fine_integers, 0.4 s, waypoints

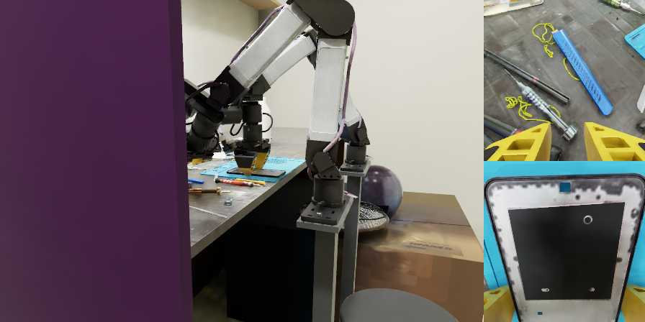R 259 27 18, -2 1 -100, -2 -100 -1, 73. L 351 227 74, 60 -42 -68, -57 -82 1, 23. Camera -134 961 250, 41 -89 -20, -91 -42 -1
25882,2690,1814,-31310,277,388,7306,35061,22728,7375,25524,-7908,11140,2321

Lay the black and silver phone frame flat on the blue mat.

25926,2644,1812,-31356,276,356,9154,35087,22735,7391,25513,-7934,11154,0
